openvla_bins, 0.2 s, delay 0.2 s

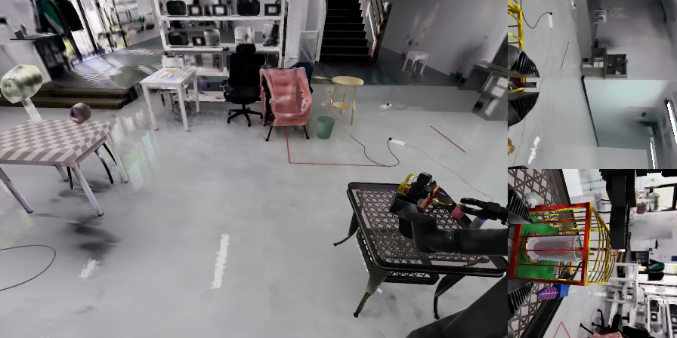R 1104 188 1246, -76 -19 62, 62 -47 63, 60. L 963 71 1276, 81 -33 49, 59 48 -65, 16. Camera 1055, 0 -81 -59

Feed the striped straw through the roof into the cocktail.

128 128 128 128 128 128 162 120 130 122 128 129 128 57
